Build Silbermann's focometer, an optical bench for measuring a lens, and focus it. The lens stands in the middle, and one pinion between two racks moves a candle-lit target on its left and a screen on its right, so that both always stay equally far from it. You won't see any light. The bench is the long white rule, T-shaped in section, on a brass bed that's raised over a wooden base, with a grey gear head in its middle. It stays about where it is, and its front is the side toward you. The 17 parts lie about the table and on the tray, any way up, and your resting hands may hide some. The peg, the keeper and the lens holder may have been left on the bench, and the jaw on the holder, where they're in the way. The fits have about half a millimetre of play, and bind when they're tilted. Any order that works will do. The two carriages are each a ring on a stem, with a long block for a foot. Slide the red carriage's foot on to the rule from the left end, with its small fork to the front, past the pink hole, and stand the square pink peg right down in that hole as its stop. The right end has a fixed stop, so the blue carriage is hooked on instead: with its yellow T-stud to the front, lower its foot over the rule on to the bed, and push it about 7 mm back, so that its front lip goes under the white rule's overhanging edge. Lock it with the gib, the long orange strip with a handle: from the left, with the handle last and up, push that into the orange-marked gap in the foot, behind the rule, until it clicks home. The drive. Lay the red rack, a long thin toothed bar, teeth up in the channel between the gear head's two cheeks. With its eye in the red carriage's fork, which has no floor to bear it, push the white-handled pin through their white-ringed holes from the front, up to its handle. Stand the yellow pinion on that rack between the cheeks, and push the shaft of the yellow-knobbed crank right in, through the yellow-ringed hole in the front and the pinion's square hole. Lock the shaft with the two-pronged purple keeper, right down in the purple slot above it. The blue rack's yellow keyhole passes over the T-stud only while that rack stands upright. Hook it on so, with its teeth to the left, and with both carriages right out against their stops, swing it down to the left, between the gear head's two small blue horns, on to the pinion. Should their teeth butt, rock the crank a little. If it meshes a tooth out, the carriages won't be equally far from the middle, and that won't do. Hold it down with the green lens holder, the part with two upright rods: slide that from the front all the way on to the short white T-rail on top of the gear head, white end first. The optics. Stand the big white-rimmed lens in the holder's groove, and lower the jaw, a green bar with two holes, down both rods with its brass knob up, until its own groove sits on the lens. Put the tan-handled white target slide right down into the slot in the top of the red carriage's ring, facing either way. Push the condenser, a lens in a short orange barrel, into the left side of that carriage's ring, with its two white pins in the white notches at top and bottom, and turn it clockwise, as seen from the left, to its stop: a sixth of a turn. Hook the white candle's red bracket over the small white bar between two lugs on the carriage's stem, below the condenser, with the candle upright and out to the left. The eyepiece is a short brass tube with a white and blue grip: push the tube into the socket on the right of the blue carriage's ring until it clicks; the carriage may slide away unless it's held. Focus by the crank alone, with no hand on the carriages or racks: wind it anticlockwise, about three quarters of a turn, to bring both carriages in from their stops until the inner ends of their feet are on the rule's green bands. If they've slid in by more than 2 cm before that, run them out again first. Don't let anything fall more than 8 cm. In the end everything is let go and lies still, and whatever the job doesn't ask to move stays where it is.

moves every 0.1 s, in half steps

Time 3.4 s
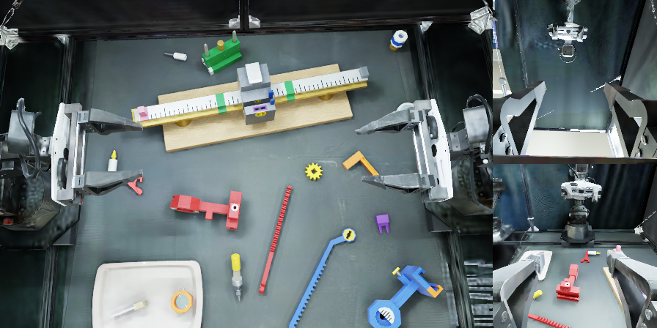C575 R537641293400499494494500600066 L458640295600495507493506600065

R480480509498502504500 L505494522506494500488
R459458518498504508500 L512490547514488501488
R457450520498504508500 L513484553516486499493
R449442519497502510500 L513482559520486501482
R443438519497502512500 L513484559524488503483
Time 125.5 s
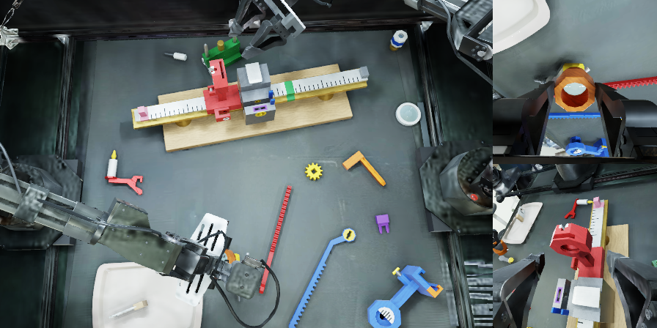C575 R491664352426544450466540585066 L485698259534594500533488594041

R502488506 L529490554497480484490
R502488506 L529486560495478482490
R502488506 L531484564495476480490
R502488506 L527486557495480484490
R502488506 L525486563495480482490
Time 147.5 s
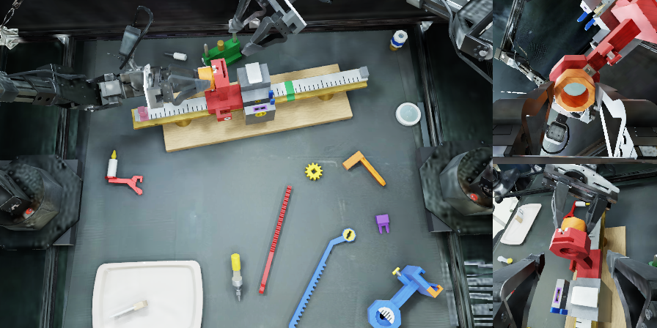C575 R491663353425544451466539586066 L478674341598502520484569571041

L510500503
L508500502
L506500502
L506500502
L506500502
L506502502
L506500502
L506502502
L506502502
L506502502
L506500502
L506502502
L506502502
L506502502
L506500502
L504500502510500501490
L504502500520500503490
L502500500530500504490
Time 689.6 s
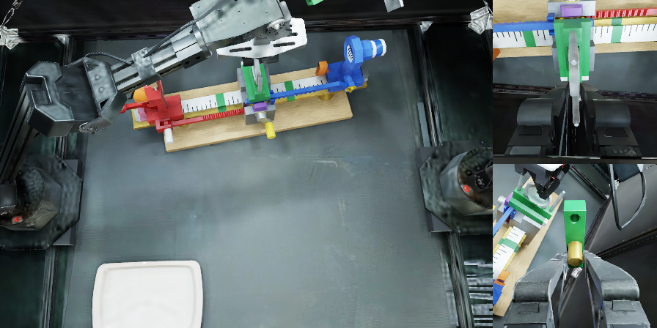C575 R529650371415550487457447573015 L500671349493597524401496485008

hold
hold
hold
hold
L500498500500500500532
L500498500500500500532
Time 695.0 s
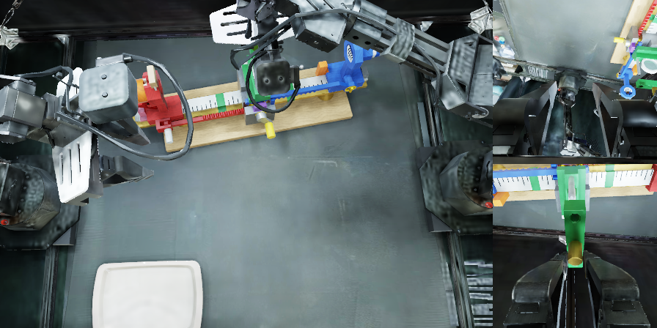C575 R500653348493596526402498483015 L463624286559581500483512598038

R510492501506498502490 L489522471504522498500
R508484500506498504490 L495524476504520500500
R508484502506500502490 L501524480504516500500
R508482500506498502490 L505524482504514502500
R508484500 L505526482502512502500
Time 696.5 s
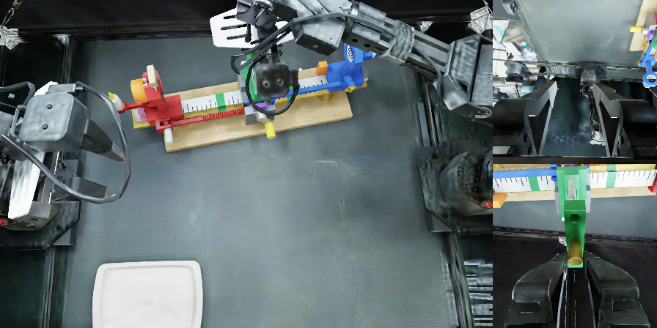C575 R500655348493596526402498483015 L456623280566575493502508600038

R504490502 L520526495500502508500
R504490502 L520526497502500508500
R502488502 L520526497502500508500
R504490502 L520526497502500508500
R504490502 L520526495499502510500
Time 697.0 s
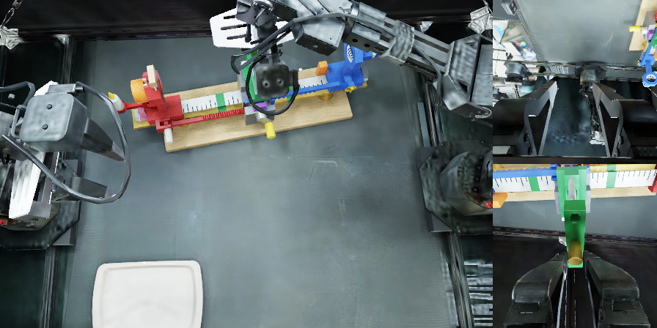C575 R500655348493596526402498483015 L456623280566575493502508600038

R502490502 L520526495499502510500
R502490502 L520524495500500508500
R504490502 L522524495500500508500
R504490502 L522524495502500508500
R504490502 L520526497500500508500
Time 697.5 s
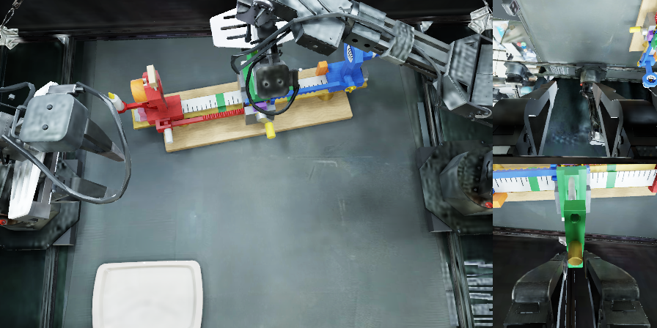C575 R500655348493596526402498483015 L456624280565575493502508600038

R504490502 L522524495500502508500
R504488502 L522526495500502508500
R504488502 L522526495500500508500
R504490500 L522526497502500508500
R502488502 L522526497502500508500
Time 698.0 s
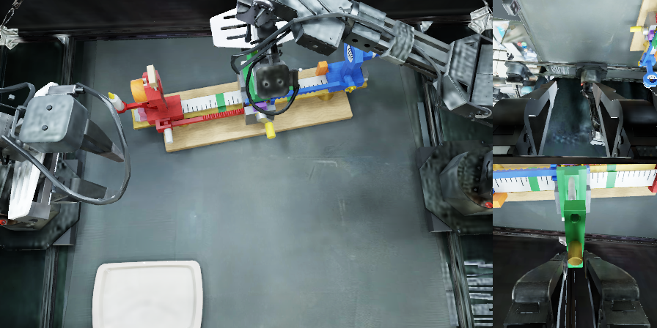C575 R500655348493596526402498483015 L456623280566575493502508600038

R504490502 L520524497500500508500
R504490502 L520526495500500508500
R502488502 L522526495500500508500
R504490502 L522526495500500508500
R504490498508498498490 L520526495499502510500
R506492496512496499490 L520526495499502510500
R504496496510496499490 L520524497500500508500
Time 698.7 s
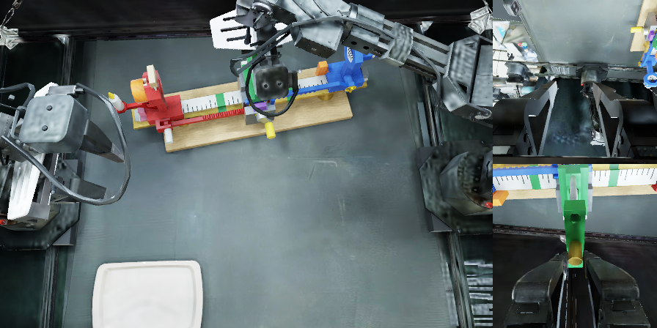C575 R500656349494596529402499482015 L456624280565575492502508600038

R502492494508496498490 L522526497502500508500
R506486498506496500490 L522526497502500508500
R504488498 L522526497500500508500
R504486498 L522526495500500508500
R506486498 L522526497500500508500
R506486498 L520526495500500508500
R506486498 L522526497500500508500
R506486498 L522526495500502508500
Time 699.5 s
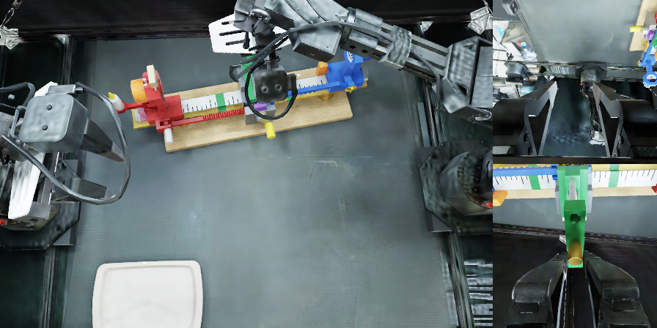C575 R500656348495595529402500482015 L456623280566575493502508600038

R506486498 L520526497499500510500
R504486498 L520526497502500508500
R504488498 L522526497502500508500
R502492500 L522526497500500508500
L520526495500500508500
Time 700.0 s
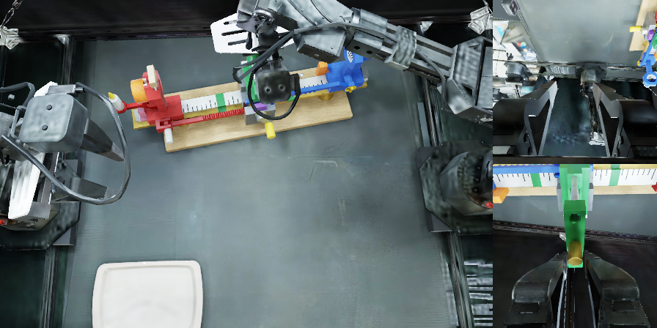C575 R500655348494595531402500481015 L456623280566575493502508600038

L522526495500500508500
L520526495499502510500
L520526495499500510500
L522526497500500508500
L522524495500500508500
L522526495500500508500
L522526497502500508500
L522526497502500508500
L522526495500500508500
L520526493500502508500
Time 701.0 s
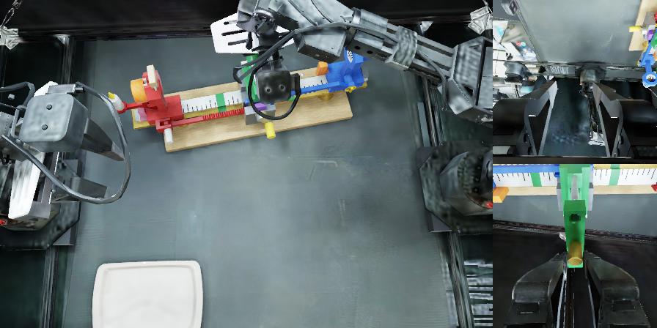C575 R500654348494595531402500480015 L456623280566575493502507600038

L520526493500502508500
L520524495500500508500
L520526495499500510500
R504500504 L520526495499502510500
R508500506 L520526495500502508500
R504506502 L522524495500502508500
R502508502 L522526497500500508500
R500512502 L522526497502500508500
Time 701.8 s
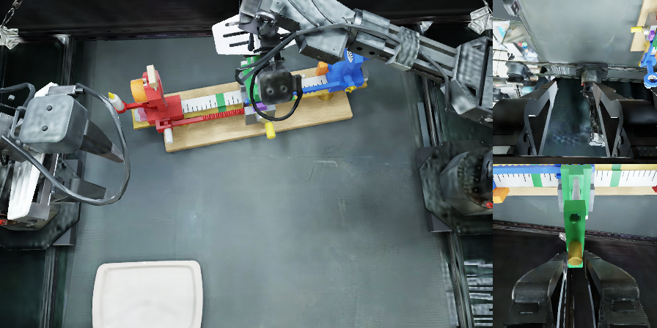C575 R501655348494595531402500480015 L456623280565575492503508600038

R500512502 L522526497502500508500
R500514502 L522526497502500508500
R500514502 L522526495500500508500
R500516500 L520526495500500508500
R498518500 L520526495500502508500
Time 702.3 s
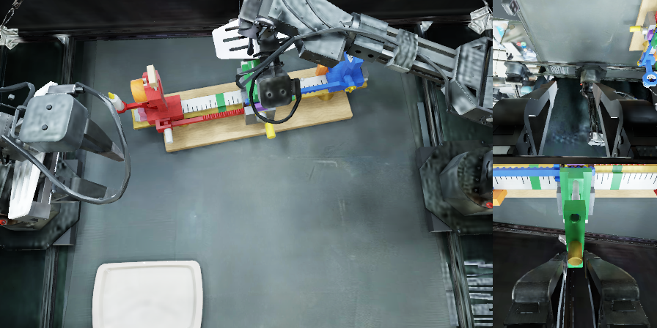C575 R500658348494595531402500479015 L456623280566575493502508600038

R500514502 L520526495499502510500
R500514502 L520526495499500510500
R500514502 L522526497500500508500
R500514502 L522526495500500508500
R500514502 L522526495500500508500
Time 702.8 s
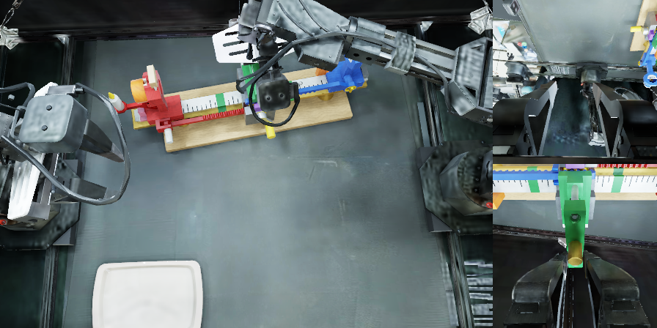C575 R500661348494595531402500479015 L456623280566575492502508600038

R500514502 L522526497502500508500
R500514502 L522526497500500508500
R500512502 L522526495500500508500
R500506502 L522526495500500508500
R500506502 L520526495499502510500
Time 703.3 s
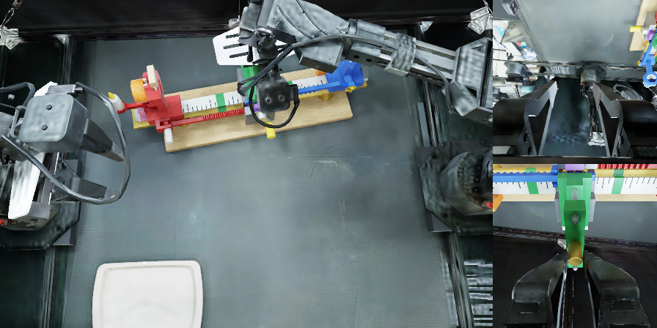C575 R500663348493595531402500479015 L456623280566575493502508600038

R500508502 L520526495499502510500
R500508502 L522526497500500508500
R500506502 L522524497502500508500
R500506502 L522526497502500508500
R500506502 L522526497500500508500
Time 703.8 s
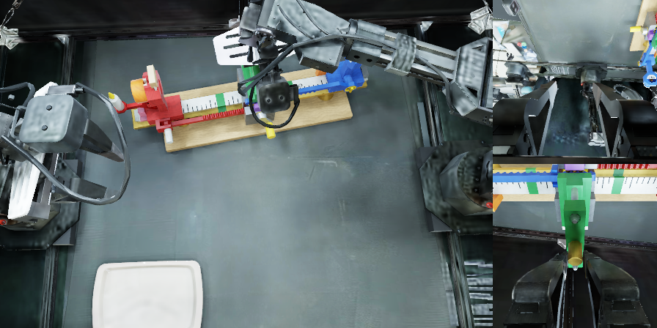C575 R500663348493595531402500479015 L456623280566575493502508600038

R500506502 L522526497500500508500
R500506502 L522526497500500508500
R500506502 L520526495499500510500
R500506502 L520526497499500510500
R500506502 L522526497500500508500
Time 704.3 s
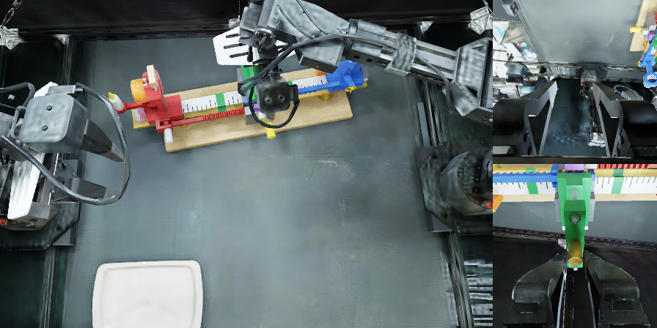C575 R500663348493595531402499480015 L456623280566575493502508600038

R500506502 L522524495500500508500
R500506500 L522526497500500508500
R500506502 L522526497500500508500
R500506500 L522526497500500508500
R500506502 L522526497500500508500
R500506500 L522526497500500508500
R500506500 L520526497502500508500
R500506502 L520526497502500508500
R500506500 L520526497499500510500
R500506500 L520526495499500510500
R500506500 L520526495500500508500
R500506502 L522524495500502508500
R500506502 L522526495500500508500
R500506502 L522526495500500508500
R500506500 L522526495500500508500
R500506500 L522526495500500508500
R500504502 L522526497500500508500
R500498504 L520526497502500508500
R500500502500500500531 L520526497500500508500
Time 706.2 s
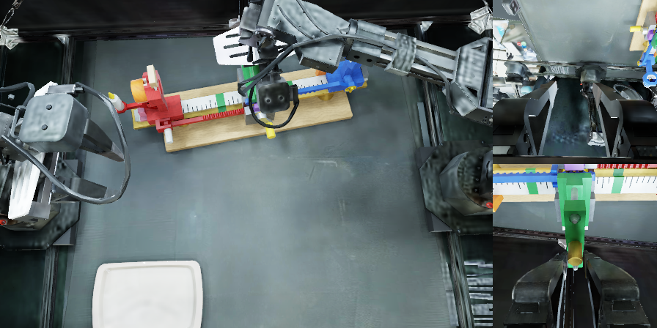C575 R500663348493595531402500480018 L456623280566575493502508600038

R498500502500500500531 L520526495499502510500
R498502500500498500524 L520526495499502510500
R498500502500498500506 L522526497500500508500
L522526497502500508500
L522524497502500508500
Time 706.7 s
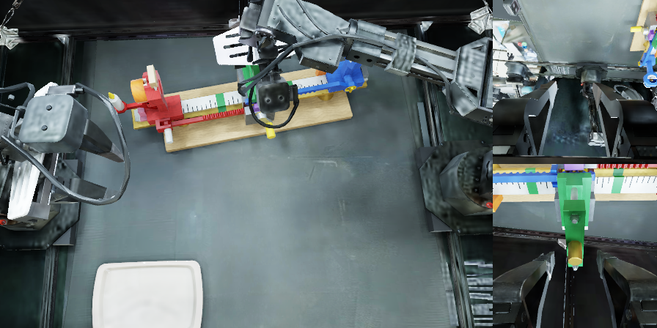C575 R500663348493595531402499480044 L456623280566575493502508600038

L522526497500500508500
L522526495500500508500
L522526497500500508500
L520526495499502510500
L520526497499500510500
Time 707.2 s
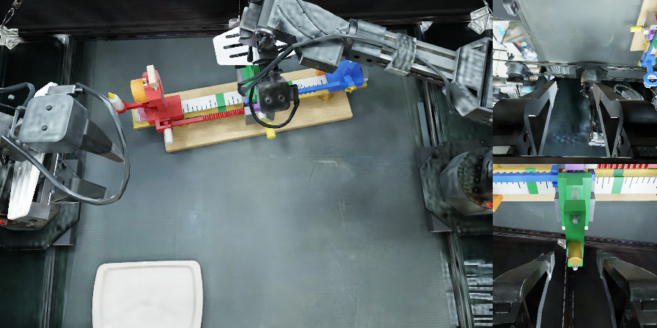C575 R500663348493595531402500479044 L456623280565575492502508600038

L522526497500500508500
L522524497502500508500
L522526497502500508500
L522526497500500508500
L522526495500500508500
L522526497500500508500
L522526497500500508500
L520526497499500510500
L520526495499500510500
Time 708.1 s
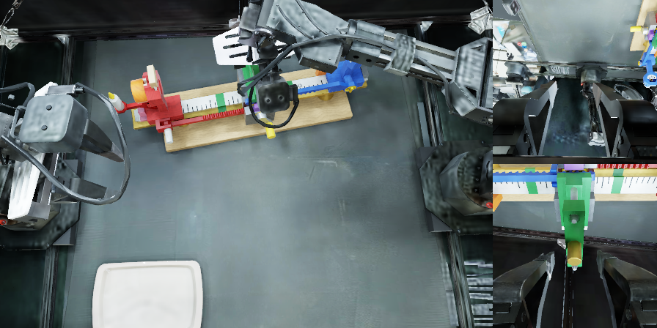C575 R500663348493595531402500479044 L456623280566575493502508600038

L522526497500500508500
L522524495500500508500
L522526495500500508500
L522526495500500508500
L522526497502500508500
L522526497500500508500
L522526495500500508500
L522526495500500508500
L520526495499502510500
L520526495499502510500
L522526497500500508500
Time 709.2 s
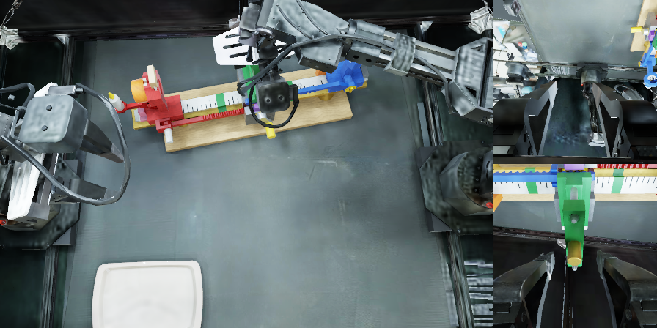C575 R500663348493595531402500479044 L456623280565575492502508600038

L522524497502500508500
L522526497502500508500
L522526497500500508500
L522526497500500508500
L522526495500500508500
R504476494502500502500 L522526495500500508500
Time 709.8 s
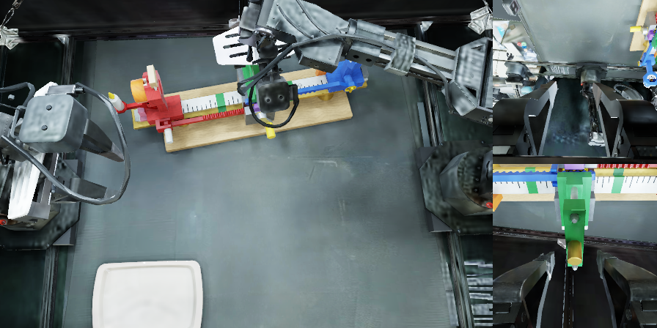C575 R500663348493595531402500480045 L456623280566575493502508600038

R507452490 L522526497500500508500
R507452474502502500500 L522526497500500508500
R506460458504500496500 L520526497500500508500
R507486436508498490495 L520526495499500510500
R508510420511498487495 L520524495500500508500
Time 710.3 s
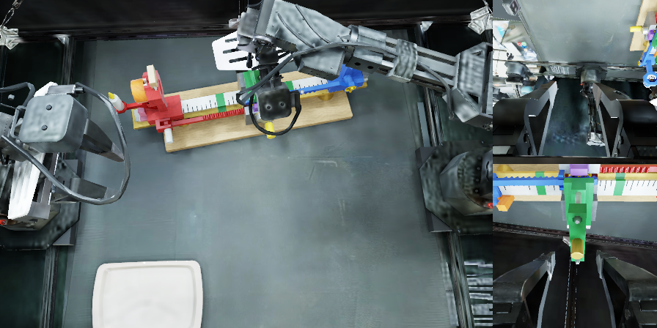C575 R501658342498594534402505481042 L456623280566575493502508600038

R510520426511498487500 L522526495500502508500
R516530429513498485495 L522526497500500508500
R520538431515498485495 L522526497500500508500
R520542427519498485500 L520526497502500508500
R515532441515496489500 L520524497500500508500
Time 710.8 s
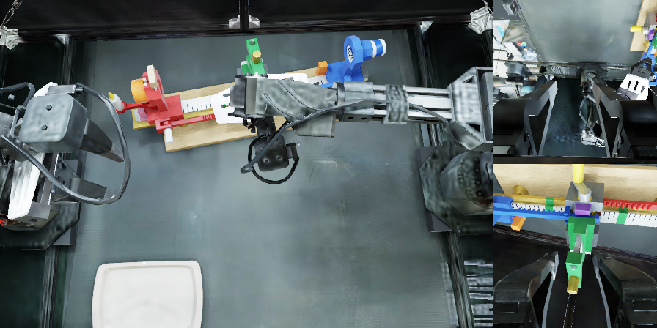C575 R503665327507590544403516481036 L456623280566575493502508600038

R517538445515496489500 L522526497499500510500
R521550447519496489500 L520526497499500510500
R518550453519496489500 L522526497500500508500
R514564465514494491500 L522526497500500508500
R511576483510496493500 L522526497500500508500
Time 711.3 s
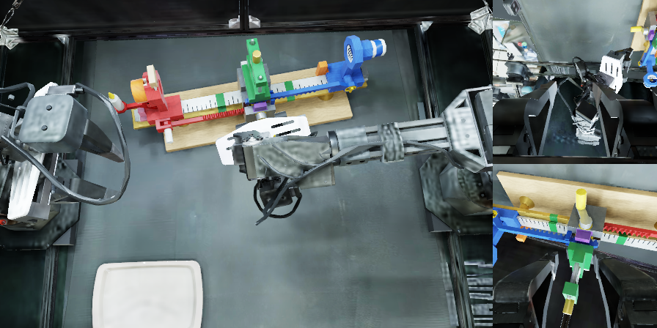C575 R506675318510584553405524481036 L456623280566575492502508600038

R510574495508498494500 L522526495500500508500
R510570505506498496500 L522524497500500508500
R510560508 L522526497502500508500
R509554510 L522526497502500508500
R509544510500502498500 L520526497500500508500
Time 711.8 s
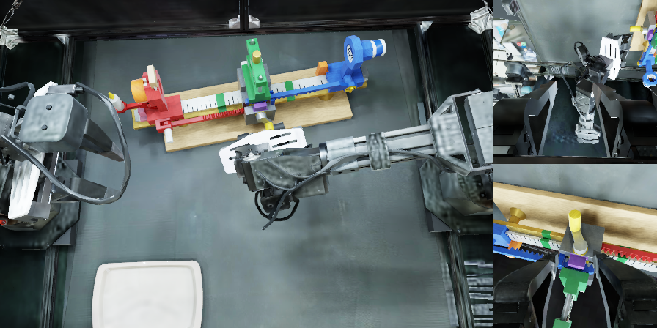C575 R506687320510583556405524481036 L456623280566575493502507600038

R511538515 L520526495499500510500
R511528511 L520526495499500510500
R512524507 L520526495500500508500
R510522503 L522526495500502508500
R510524503 L522526495500500508500
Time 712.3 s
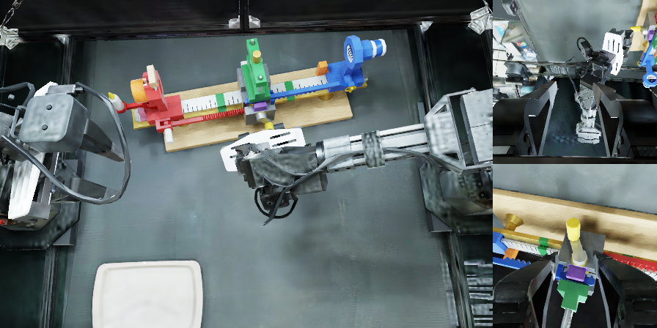C575 R506692321510583555405524482036 L456623280566575493502508600038

R510524505 L522526497500500508500
R512522505 L522526497500500508500
R510514501 L522524497500500508500
R508506496502498496500 L520526497502500508500
R508506494 L520526497502500508500
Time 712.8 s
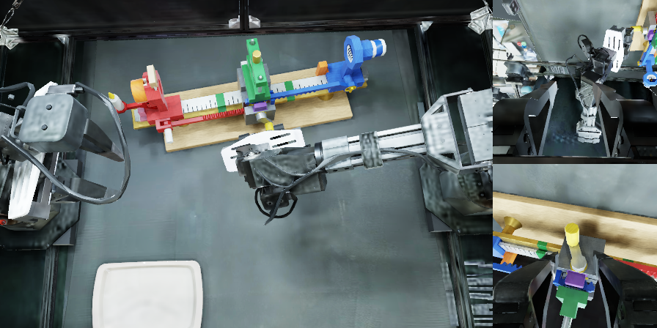C575 R506694322510583555405524482036 L456623280566575493502508600038

R508506494 L520526495499502510500
R510506499 L520524493500502508500
R508506496 L522526495500500508500
R508506496 L522526497500500508500
R508506496 L522526497500500508500
R508506496 L520526497502500508500
R508506496 L520526497500500508500
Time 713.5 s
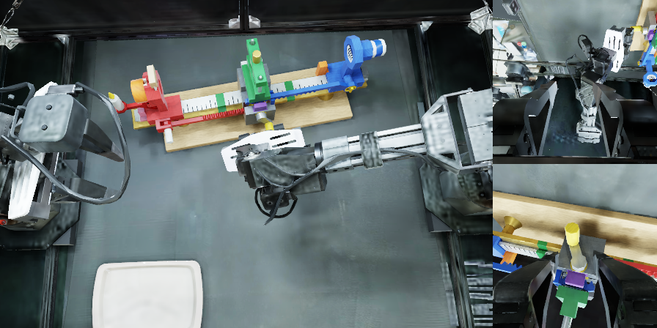C575 R506694322510583555405524482036 L456623280566575493502508600038

R510508497 L520526495499502510500
R508506496 L520526495499500510500
R508506496 L522526497502500508500
R508506496 L522526497502500508500
R508506496 L522526495500500508500
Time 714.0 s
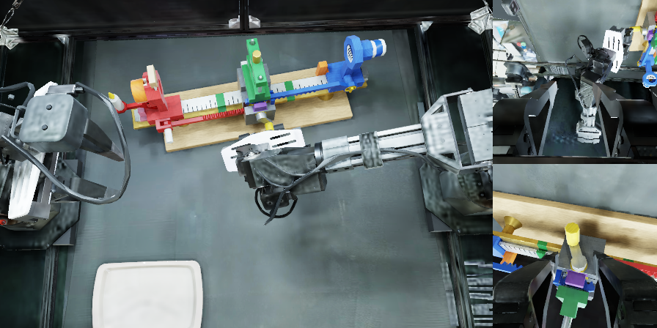C575 R506694322510583555405524482036 L456623280566575493502507600038

R508506496 L522524495500502508500
R508506496 L520526495500502508500
R508506496 L522526495500500508500
R508506496 L522526497500500508500
R508506496 L520526495499500510500
R508506496 L520526497500500508500
R508508496 L522526497500500508500
R508506496 L522526495500500508500
R508506496 L520524497500500508500
R508506496 L520526497502500508500
R508506496 L520526497500500508500
R508506496 L522526495499500510500
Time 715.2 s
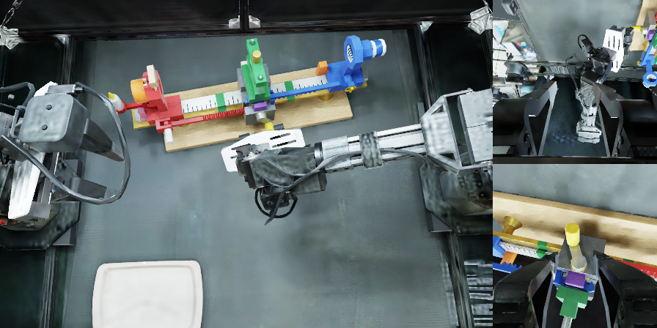C575 R506694322510583555405524482036 L456623280566575493502508600038

R508506496 L520526495499500510500
R508506496 L520526495500502508500
R508506496 L522526497500500508500
R508506496 L522526495500500508500
R508506496 L522526497502500508500
R508506496 L522526497502500508500
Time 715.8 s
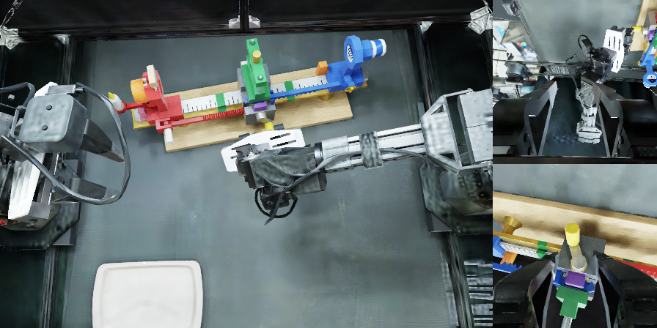C575 R506694322510583555405524482036 L456623280566575493502508600038

R508506496 L522526495500500508500
R508506496 L520526495500502508500
R508506496 L520526495499502510500
R508506496 L520526495499500510500
R508506496 L522526497500500508500
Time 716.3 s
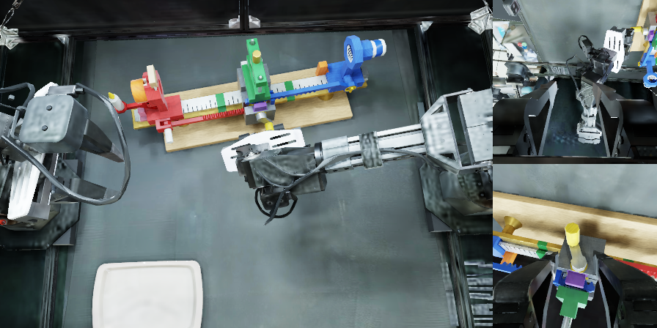C575 R506694322510583555405524482036 L456623280565575492502508600038

R508506496 L522524495500500508500
R508506496 L522526495500500508500
R510510501 L522526497500500508500
R512514503 L522526497500500508500
R516518505 L520526497500500508500
R514516505 L520526497502500508500
R512516507 L520524497500500508500
R510516508 L520526495499500510500
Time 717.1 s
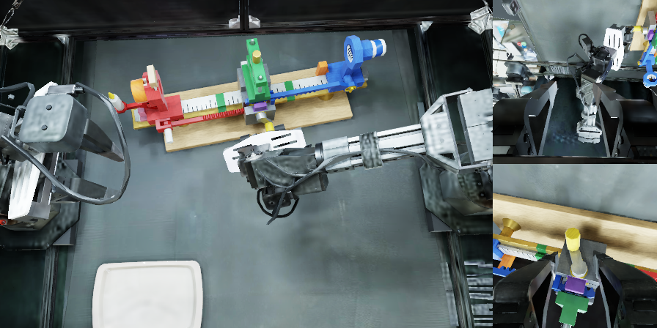C575 R507696322510583555405524481036 L456623280566575493502508600038

R511518511 L520526495499500510500
R513520513 L522526495500502508500
R511522511 L522524495500500508500
R511522511 L522526497500500508500
R512516509 L522526497502500508500
